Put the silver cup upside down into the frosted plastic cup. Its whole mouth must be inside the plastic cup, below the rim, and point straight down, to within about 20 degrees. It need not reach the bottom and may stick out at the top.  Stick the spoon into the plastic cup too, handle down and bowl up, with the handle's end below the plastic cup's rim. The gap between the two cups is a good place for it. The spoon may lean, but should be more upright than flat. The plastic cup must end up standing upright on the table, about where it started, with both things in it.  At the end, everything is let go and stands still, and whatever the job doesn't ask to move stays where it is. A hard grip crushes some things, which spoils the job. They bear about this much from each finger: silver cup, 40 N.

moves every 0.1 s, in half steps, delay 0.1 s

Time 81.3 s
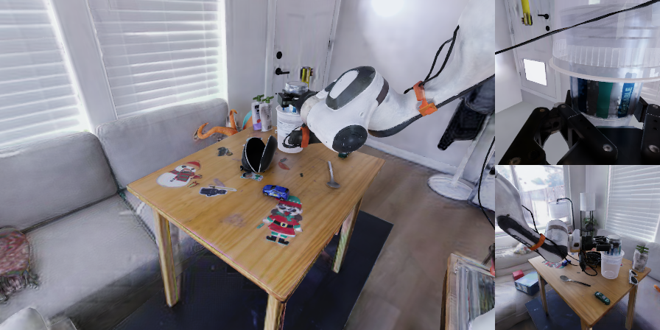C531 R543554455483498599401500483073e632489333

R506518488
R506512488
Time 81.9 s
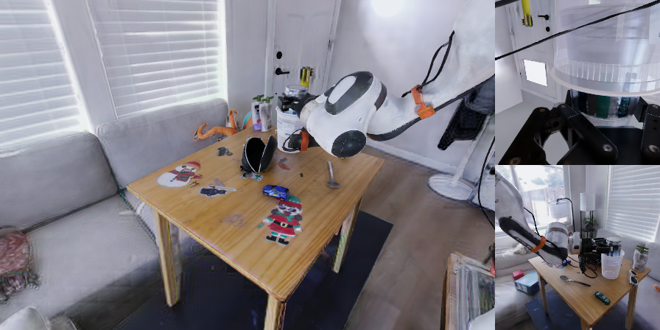C531 R543556455484498599401499484073e631489334

R504500490
R504498494
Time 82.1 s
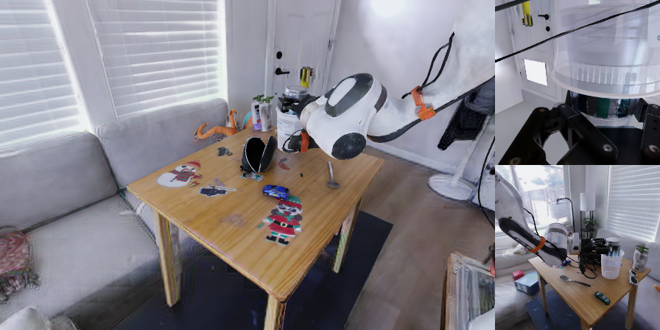C531 R543557454484498599401499484073e631489334

R504496498
R506494500502500500515
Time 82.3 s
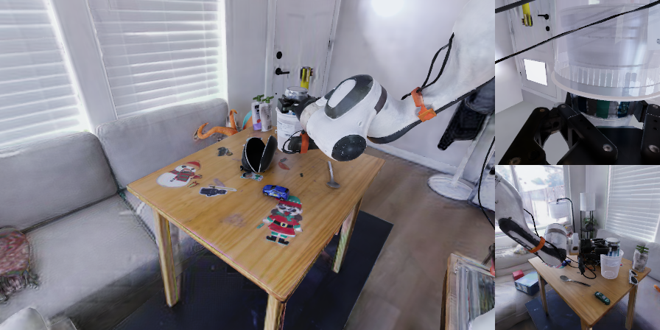C531 R543557454484498599401499484073e631489334

R506494500502500500515
R504494500500500498515
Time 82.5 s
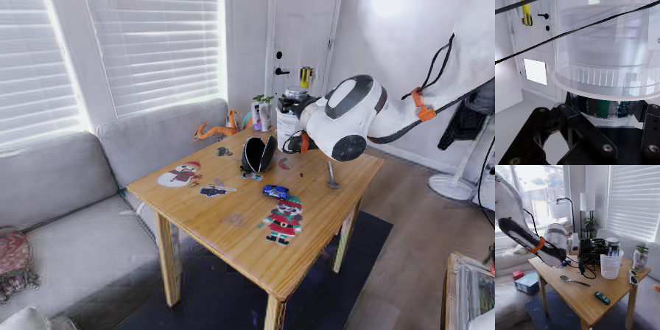C531 R544557454484497599401499484079e631489333

R504496500500500498509
hold
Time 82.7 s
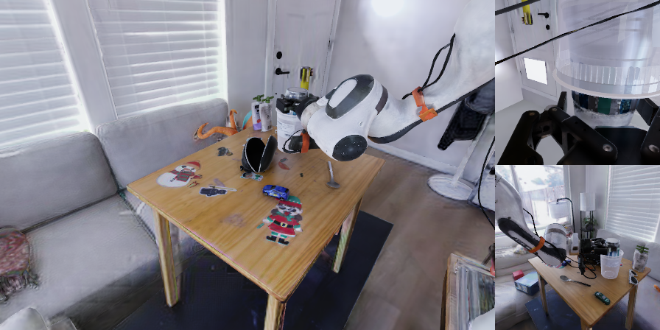C531 R544556454484497599401499484088e632489333

hold
R498504500
